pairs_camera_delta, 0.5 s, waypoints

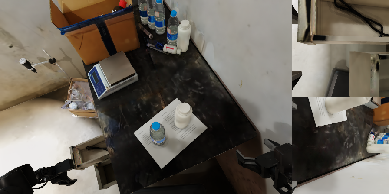R 382 176 654, -20 -45 87, 94 -35 3, 107. L -381 398 927, 38 30 88, 36 82 -44, 79. Camera 832, -11 -43 -89

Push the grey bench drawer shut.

L: position x=+57 y=-22 z=+4 rotation rx=+2.7 ry=+6.7 rz=-3.6 grip=+1
